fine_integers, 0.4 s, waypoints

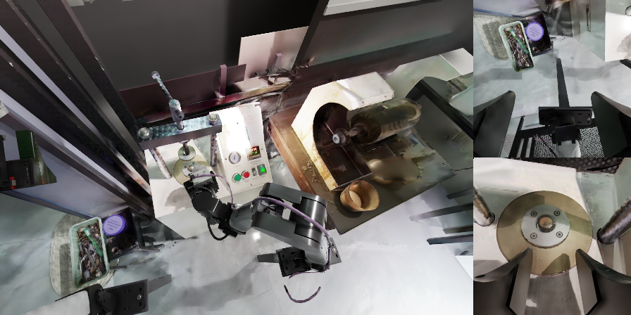R 330 20 36, 94 24 -24, 26 -96 6, 50. L 270 356 311, 44 -1 -90, -1 -100 1, 87. Camera 52 -1 732, 43 -17 -89, -20 -98 10
33033,1965,3568,-23585,-3707,-18660,5034,27028,35619,31074,30509,-76,7022,8700

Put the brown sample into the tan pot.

33590,3275,5309,-22822,-3258,-18848,4988,27023,35617,31079,30508,-79,7022,8700
